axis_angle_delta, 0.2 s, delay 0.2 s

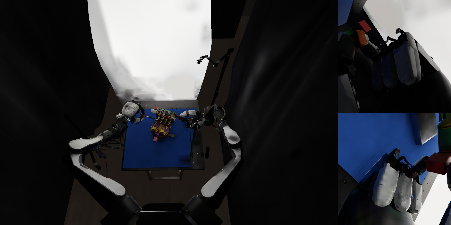R 527 -105 81, 57 82 0, 6 -4 100, 24, tips 47 98 66, 49 47 72, 27 75 4, 40 74 -11, 54 71 -26. L 534 135 97, 1 -87 -49, 82 -27 50, 10, tips 31 -92 69, 27 -57 71, 13 -73 13, 26 -76 -3, 41 -77 -14. Camera -139 -24 1206, 53 0 -85, 0 -100 0

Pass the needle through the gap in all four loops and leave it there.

right position: 0.0 0.0 0.0; gripper: 0.0; thumb: 0.0 0.1 0.0; index: 0.0 0.1 0.0
left position: -1.2 -3.1 0.0; rotation: -0.28 0.80 -0.54 0.7; gripper: 0.0; thumb: 0.0 0.0 0.0; middle: 0.0 0.0 0.0
